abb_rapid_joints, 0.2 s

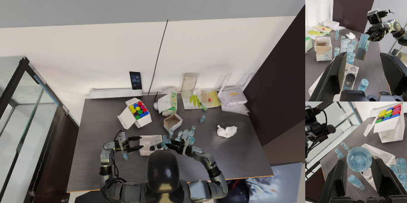R joints -19 -42 -4 -31 76 47 22, 256 -43 189, 45 88 -15, 72 -46 -51, 31. L joints -26 47 19 -15 -47 48 -75, 251 108 222, 18 -98 -5, -96 -19 22, 50. Camera -84 49 1092, 57 -1 -82, -3 -100 0
T_ROB_R: MoveAbsJ [-19.0,-41.8,-3.6,-31.3,75.9,47.0,21.8], vmax, fine, tool0;
T_ROB_R: g_MoveTo 31.3;
T_ROB_L: MoveAbsJ [-26.3,47.4,18.8,-14.6,-47.0,48.1,-75.2], vmax, fine, tool0;
T_ROB_L: g_MoveTo 50.1;

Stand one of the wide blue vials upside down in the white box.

T_ROB_R: MoveAbsJ [-16.2,-34.9,-3.1,-28.0,74.9,41.1,26.6], vmax, fine, tool0;
T_ROB_R: g_MoveTo 19.4;
T_ROB_L: MoveAbsJ [-30.8,47.0,13.6,-10.6,-45.8,44.9,-77.0], vmax, fine, tool0;
